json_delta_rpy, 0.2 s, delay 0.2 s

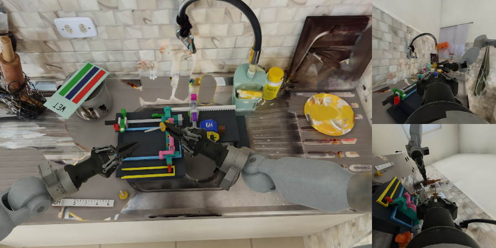R 521 -19 224, 50 86 9, 30 -27 91, 11. L 470 67 213, 48 -88 -3, -87 -48 9, 13. Camera 126 -62 952, 48 -2 -88, -4 -100 0

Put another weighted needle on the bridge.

{"right": {"position": {"x": 0.5, "y": 1.1, "z": 7.2}, "rotation": {"roll": -8.5, "pitch": -9.3, "yaw": 3.8}, "grip": 0.00}, "left": {"position": {"x": -20.6, "y": 22.6, "z": -25.6}, "rotation": {"roll": 13.4, "pitch": 3.2, "yaw": -5.5}}}
